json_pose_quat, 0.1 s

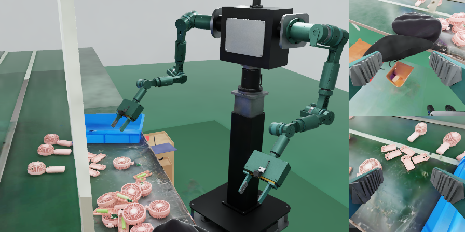R 547 -458 157, 73 2 -69, 0 -100 -2, 80. L 560 469 165, 75 1 -66, 2 -100 0, 80. Base. Camera 1557 1169 911, -62 -71 -34, -75 66 0
{"right": {"position": [0.547, -0.458, 0.157], "rotation": [0.012, -0.918, 0.003, -0.395], "gripper": 0.080}, "left": {"position": [0.560, 0.469, 0.165], "rotation": [0.002, -0.912, -0.008, -0.410], "gripper": 0.080}, "base": [0.000, 0.000, 0.000]}

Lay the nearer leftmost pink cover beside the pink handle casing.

{"right": {"position": [0.547, -0.458, 0.156], "rotation": [0.011, -0.918, 0.003, -0.396]}, "left": {"rotation": [0.003, -0.912, -0.008, -0.409]}, "base": [0.010, 0.000, 0.015]}
